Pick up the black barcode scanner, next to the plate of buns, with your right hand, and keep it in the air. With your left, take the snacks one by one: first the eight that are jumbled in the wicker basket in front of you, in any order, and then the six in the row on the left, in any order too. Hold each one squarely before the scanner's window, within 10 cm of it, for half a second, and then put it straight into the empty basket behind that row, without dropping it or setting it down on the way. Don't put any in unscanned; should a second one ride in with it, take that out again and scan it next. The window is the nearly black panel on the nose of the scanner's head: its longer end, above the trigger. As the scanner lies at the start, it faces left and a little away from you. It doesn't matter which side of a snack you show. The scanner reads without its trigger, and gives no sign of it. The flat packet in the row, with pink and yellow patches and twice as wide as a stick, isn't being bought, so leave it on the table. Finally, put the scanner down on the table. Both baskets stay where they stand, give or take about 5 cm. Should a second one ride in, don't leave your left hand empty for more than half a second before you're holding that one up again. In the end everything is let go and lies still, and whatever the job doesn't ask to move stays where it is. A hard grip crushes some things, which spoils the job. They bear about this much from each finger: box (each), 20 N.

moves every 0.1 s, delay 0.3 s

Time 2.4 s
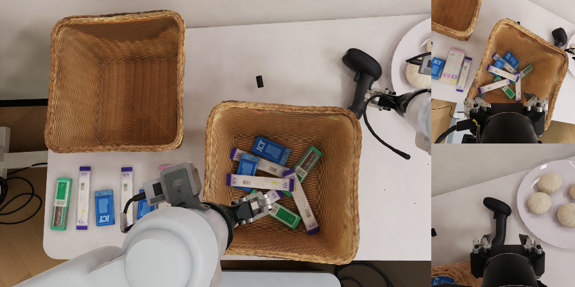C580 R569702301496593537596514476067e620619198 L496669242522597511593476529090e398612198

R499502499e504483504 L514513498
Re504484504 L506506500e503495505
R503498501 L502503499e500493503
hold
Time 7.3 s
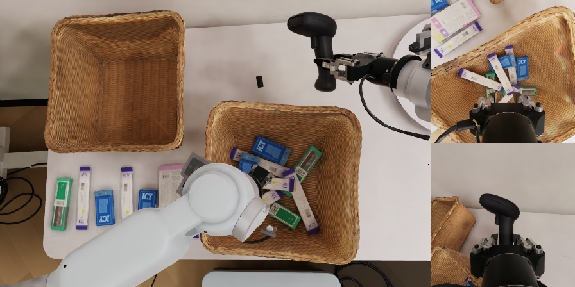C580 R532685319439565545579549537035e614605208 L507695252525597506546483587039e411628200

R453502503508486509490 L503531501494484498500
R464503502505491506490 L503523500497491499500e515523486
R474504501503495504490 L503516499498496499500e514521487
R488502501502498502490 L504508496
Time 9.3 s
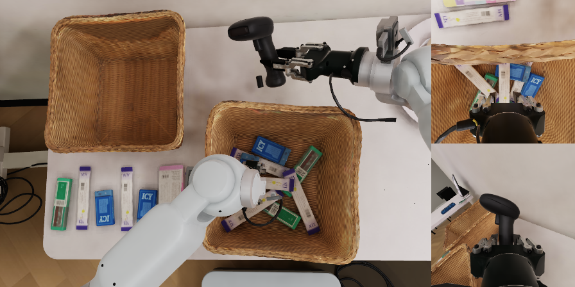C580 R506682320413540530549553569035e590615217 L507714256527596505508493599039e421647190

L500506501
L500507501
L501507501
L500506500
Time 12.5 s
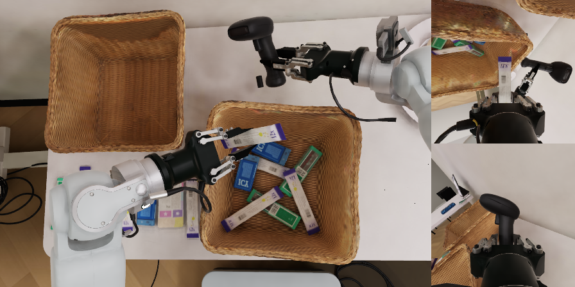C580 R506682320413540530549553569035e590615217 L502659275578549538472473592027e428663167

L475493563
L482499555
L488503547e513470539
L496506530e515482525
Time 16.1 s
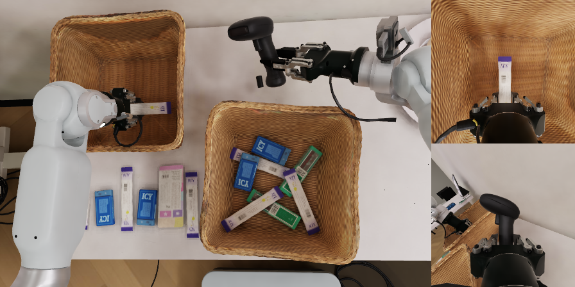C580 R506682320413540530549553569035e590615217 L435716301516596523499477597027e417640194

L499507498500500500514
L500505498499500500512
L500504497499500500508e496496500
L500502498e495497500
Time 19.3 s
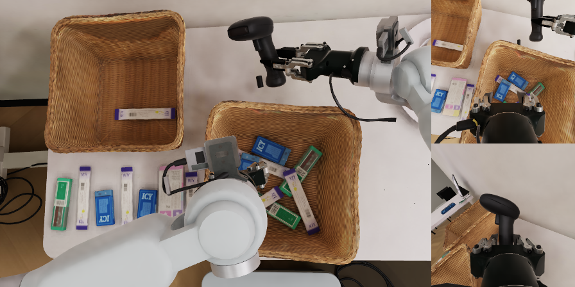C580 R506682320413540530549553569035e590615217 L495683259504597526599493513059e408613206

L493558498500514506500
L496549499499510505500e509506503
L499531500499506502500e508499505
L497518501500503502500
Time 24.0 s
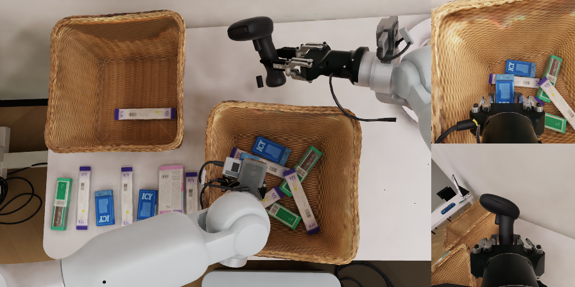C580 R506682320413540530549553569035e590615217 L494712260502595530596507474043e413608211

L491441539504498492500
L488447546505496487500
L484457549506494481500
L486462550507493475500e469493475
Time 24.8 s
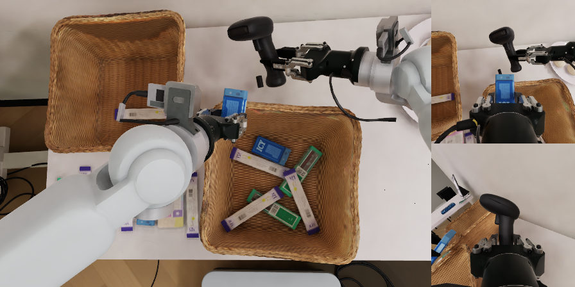C580 R506682320413540530549553569035e590615217 L490669288532586540594475479043e397592203

L485485546505493477500
L488490545504493481500
L497498530502496488500
L500503517501497494500
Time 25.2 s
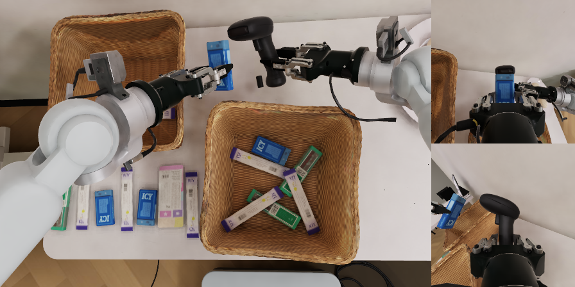C580 R506682320413540530549553569035e590615217 L486658307558563552579441483043e391596196

L501502508501498498500
L501502502
hold
hold
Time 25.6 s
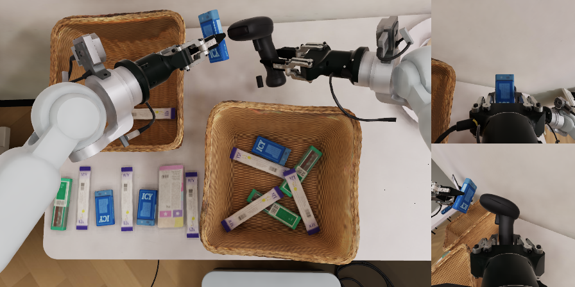C580 R506682320413540530549553569035e590615217 L485657318563552557570430485043e393601198

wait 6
L493501499499500501500
L486501497499500503500
L467509497497499508500
L453517497496499513500
L444527500495498518500
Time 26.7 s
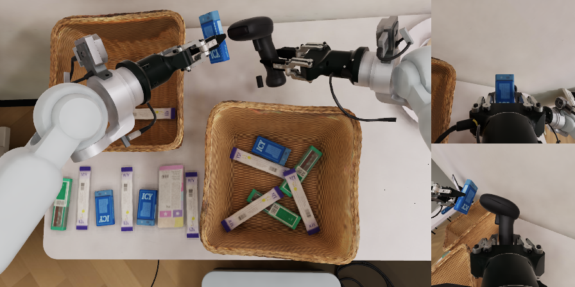C580 R506682320413540530549553569035e590615217 L484658318563553557571431486043e393601198

L441534501493497521500
L446540501492497523500
L451545502492498525500
L463552501492498524500
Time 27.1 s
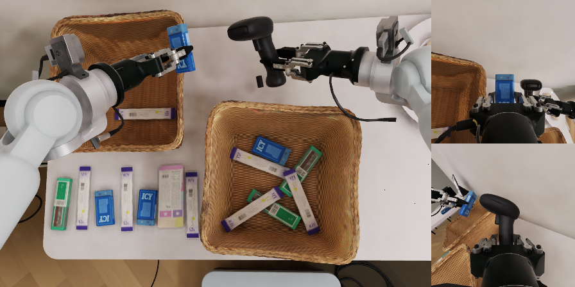C580 R506682320413540530549553569035e590615217 L465667316549569554584447492043e392597197

L469558501493498523500e527500525
L479564498493498519500e531507525
L482565499494498517500
L486559499496499511500
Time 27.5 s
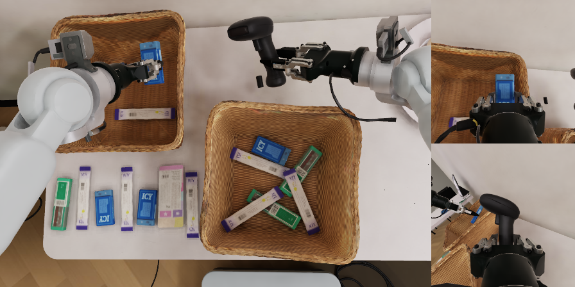C580 R506682320413540530549553569035e590615217 L447687317519587546598479499043e398597203

L490554498497499507500
L490539499499498503500
L495529499
L494517500e509502504
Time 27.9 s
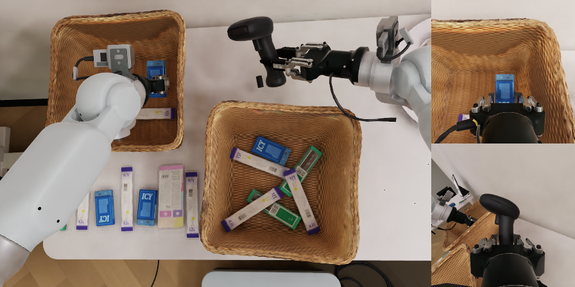C580 R506682320413540530549553569035e590615217 L442712316501592540600499501043e410603211

L497510499e507496505
L497502501500501501514
L498498502500500501512
L498498502500500501508
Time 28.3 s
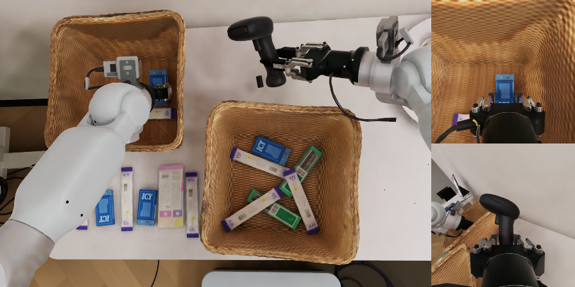C580 R506682320413540530549553569035e590615217 L441723316500592539600500502043e415608213

hold
L498499501
L498499501
hold
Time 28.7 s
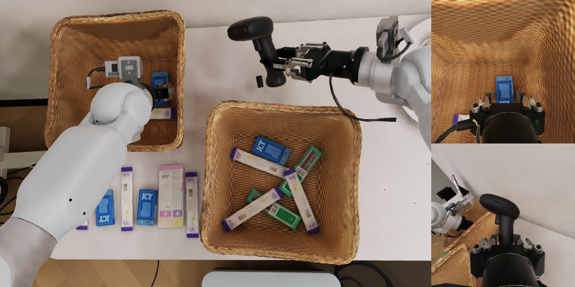C580 R506682320413540530549553569035e590615217 L440723316499592539600501502054e416607214

hold
hold
hold
L500492500
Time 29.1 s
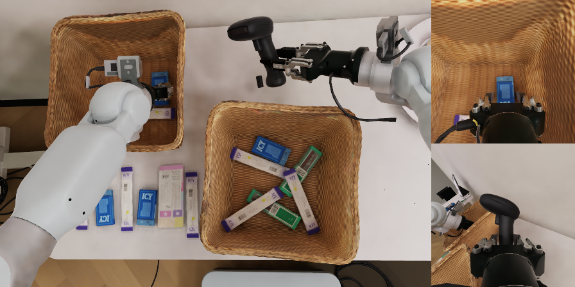C580 R506682320413540530549553569035e590615217 L440723316499592539600501502054e416607214

L500484500
L500464501500500499495
L501449501500500499495
L502436503501499499493
L505432501500499499493
L511434496499499499494e488461495
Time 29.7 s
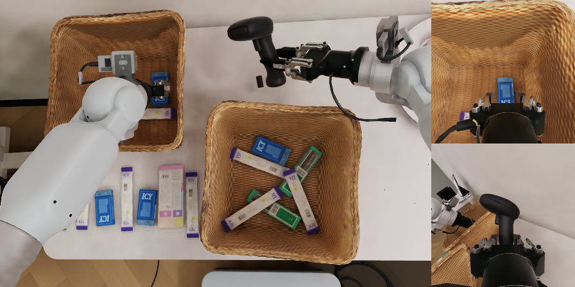C580 R506682320413540530549553569035e590615217 L439714315499592538600501502052e412601213

L517436492499498499500e491461496
L527447480498498500500
L536457471497497499500
L547471463496498498500
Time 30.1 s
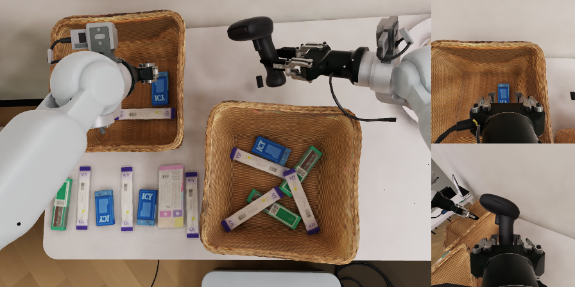C580 R506682320413540530549553569035e590615217 L442687314499593537600499505044e406588210

L551479461497498498500
L553490457496497498500
L555495456496497498500
L555499456496497499500
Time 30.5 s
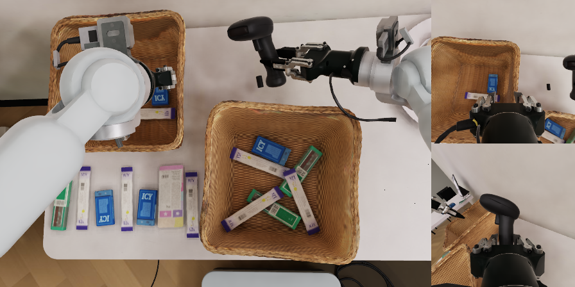C580 R506682320413540530549553569035e590615217 L456672302498595532599498511043e404578209

L554501456495497499500e514519511
L553506456495497498500e515528512
L555513454494496496500
L553518454494497498500
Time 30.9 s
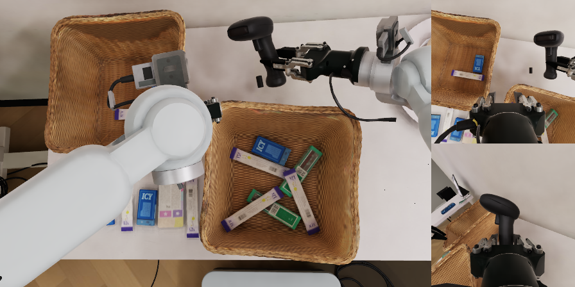C580 R506682320413540530549553569035e590615217 L477670285498596527598498518043e409577212

L551520456495497498500e527530513
L547529457495497498500e527540510
L545536458494496498500
L541542461494496499500
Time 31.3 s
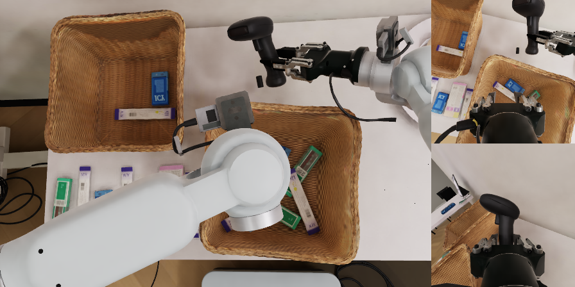C580 R506682320413540530549553569035e590615217 L496673270499598521597496523043e416584217

L537546466495497499500e530543501
L532552469496497499500e526549496
L530554468495496499500
L522549477496497499500
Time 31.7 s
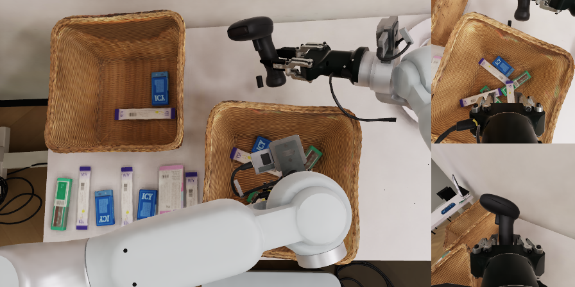C580 R506682320413540530549553569035e590615217 L517688253501599514595495530043e430600221

L514545486497498499500
L505531494e508527490
L501519496e504521491
L501508496
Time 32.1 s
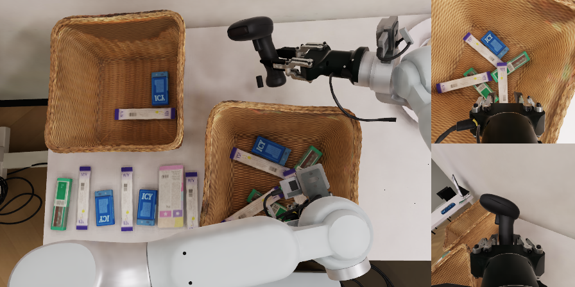C580 R506682320413540530549553569035e590615217 L528708243502600510594495533043e439615219

L501503498
L502500499
L502500499
L501500498
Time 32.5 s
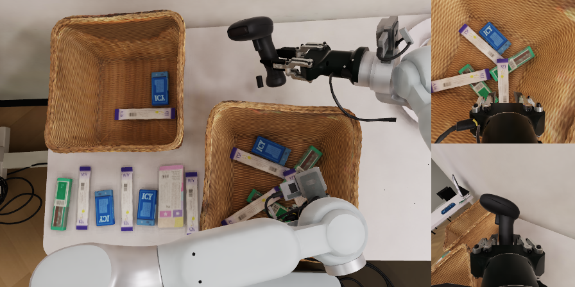C580 R506682320413540530549553569035e590615217 L528715242502600509594495534043e441622217

hold
hold
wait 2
L499503500499499500500
L497506501498498500500
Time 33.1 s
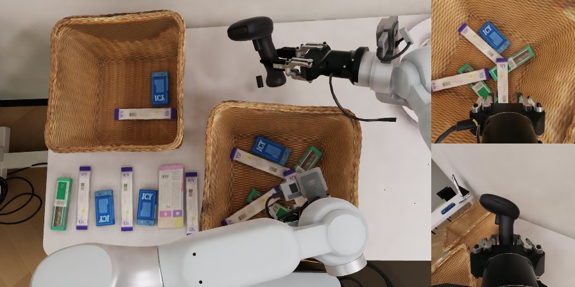C580 R506682320413540530549553569035e590615217 L529715242502600508594495534043e441622217

L497505501
L498505502499499499500
L498506502498499499500
L497506501
L499505502499499500500e499509495
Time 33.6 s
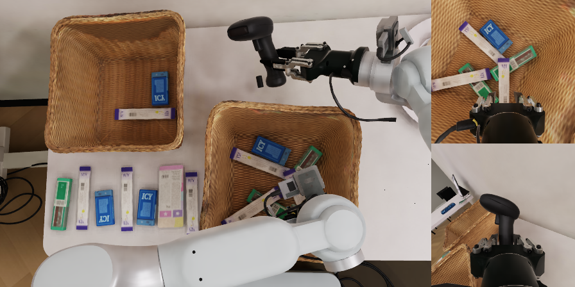C580 R506682320413540530549553569035e590615217 L528716242502600507593495536043e441623216

L500506502499499499500e500510495
L500506500
L499506502
L499507502
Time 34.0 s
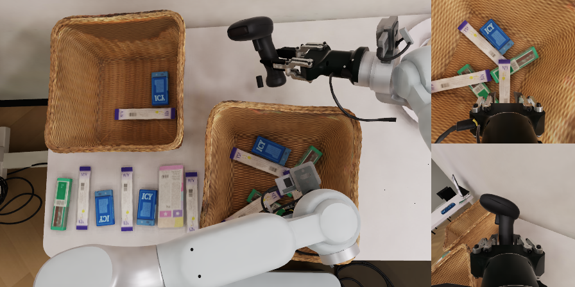C580 R506682320413540530549553569035e590615217 L528719243503600505593496537043e440625215

L499506502
L499506501
L500507501
L500505500
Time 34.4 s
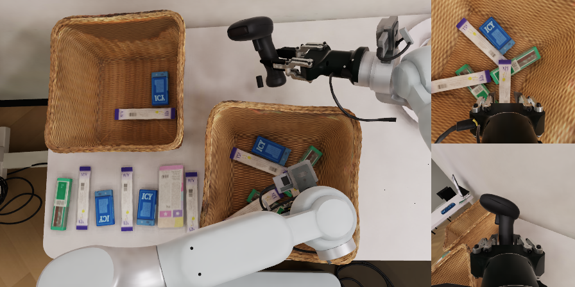C580 R506682320413540530549553569035e590615217 L528721243504600504592495538043e441626215

L500502500499500500495
L500501500499500500495e501505497
L501501500500499500492e501505497
L501501499500500500492
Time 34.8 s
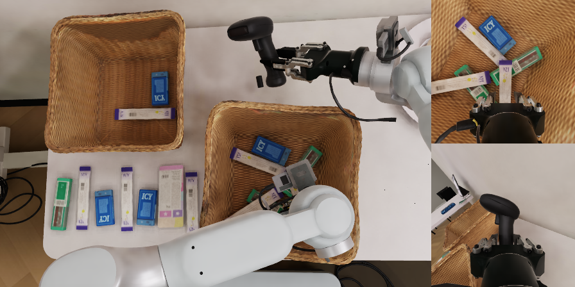C580 R506682320413540530549553569035e590615217 L527723243503600504592495538043e441627214

L501500500500500500492
L500500501500500500492
L500500501500500500492
L500500501500500500492
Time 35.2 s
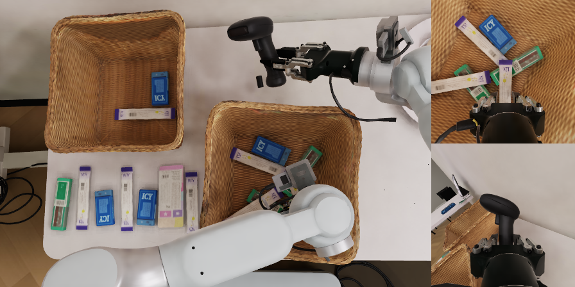C580 R506682320413540530549553569035e590615217 L527723243503600504592495538034e441628214

L500500500500500500492
L500500500500500500495
L500500500500500500495
L500494499500500500506
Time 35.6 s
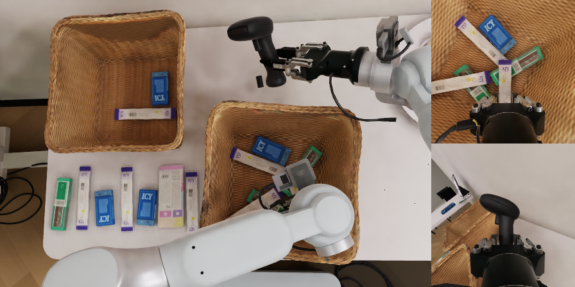C580 R506682320413540530549553569035e590615217 L527723243503600504592496538027e441628214

L500488498
L498472501
L495458505500499499500
L492445516501496494500
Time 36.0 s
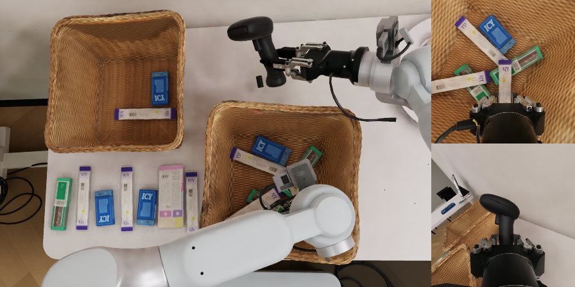C580 R506682320413540530549553569035e590615217 L528722243503600503592496538027e440627214

L489440523501494491500
L484439530501491486500
L485440532502490483500e458499484
L479445538502488480500e458508476
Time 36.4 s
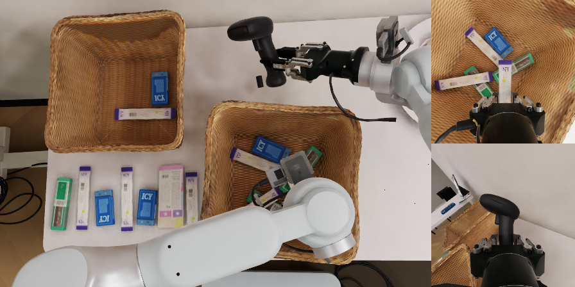C580 R506682320413540530549553569035e590615217 L525704246508600503591491541027e434622215

L479450537500487478500
L471457543500485477500
L471461547501484476500e476524469
L465470551500484476500e493541467
